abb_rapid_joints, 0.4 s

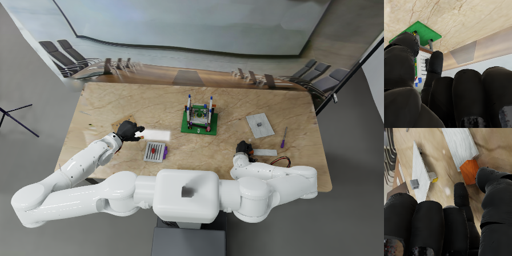R joints -47 -29 -13 -106 -94 40 49, 373 -336 19, 10 -46 -88, -99 -6 -8, 23, tips 9 -130 187, 11 -162 187, -3 -130 114, 11 -124 105, 25 -126 96. L joints 28 17 4 -129 26 -4 17, 350 269 240, 8 -45 -89, 97 -17 17, 25, tips -15 140 200, -14 163 188, -25 138 99, -4 131 97, 12 130 94. Camera -166 -34 1308, 47 3 -88, 5 -100 -1
T_ROB_R: MoveAbsJ [-46.6,-29.3,-12.9,-106.1,-93.7,40.5,49.2], vmax, fine, tool0;
T_ROB_R: g_MoveTo 22.8;
T_ROB_R: Set_thumb [8.9,-129.5,186.8];
T_ROB_R: Set_index [11.0,-162.1,187.5];
T_ROB_R: Set_middle [-3.4,-130.3,114.1];
T_ROB_R: Set_ring [11.1,-123.9,105.2];
T_ROB_R: Set_little [25.0,-126.5,96.5];
T_ROB_L: MoveAbsJ [28.0,16.7,3.9,-129.0,26.2,-3.6,17.1], vmax, fine, tool0;
T_ROB_L: g_MoveTo 25.5;
T_ROB_L: Set_thumb [-15.2,139.6,200.3];
T_ROB_L: Set_index [-13.8,162.8,187.8];
T_ROB_L: Set_middle [-24.7,138.2,98.8];
T_ROB_L: Set_ring [-3.8,130.5,97.4];
T_ROB_L: Set_little [11.7,129.6,93.7];

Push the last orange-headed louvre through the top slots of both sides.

T_ROB_R: MoveAbsJ [-47.0,-29.6,-12.8,-104.2,-92.7,40.9,47.8], vmax, fine, tool0;
T_ROB_R: g_MoveTo 18.8;
T_ROB_R: Set_thumb [9.5,-130.0,186.4];
T_ROB_R: Set_index [11.4,-161.3,187.0];
T_ROB_R: Set_little [24.9,-126.5,96.4];
T_ROB_L: g_MoveTo 27.0;
T_ROB_L: Set_thumb [-15.1,139.6,200.2];
